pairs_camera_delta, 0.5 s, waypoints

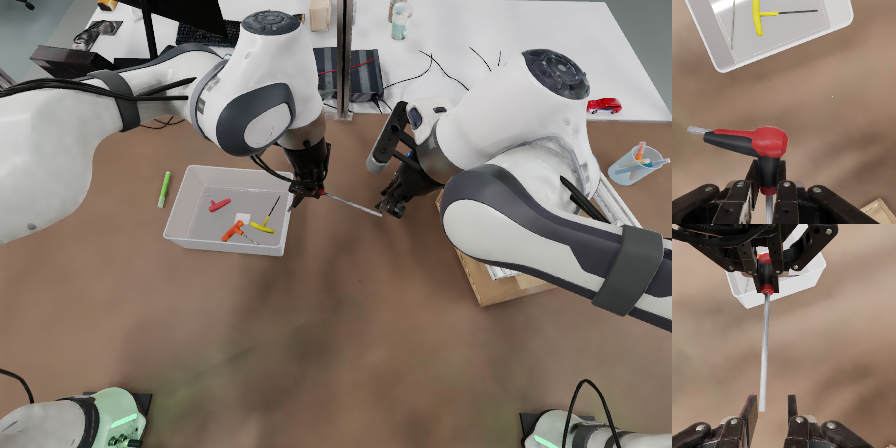R 96 -48 609, -32 27 91, 41 -83 39, 29. L -42 -74 673, 10 47 88, 43 -82 39, 17. Camera 864, 0 -43 -90

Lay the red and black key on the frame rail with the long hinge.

R: position x=-9 y=-4 z=-2 rotation rx=+0.1 ry=-1.4 rz=-0.4 grip=+1 | L: position x=+9 y=-1 z=-1 rotation rx=-1.5 ry=+0.6 rz=-2.3 grip=-17
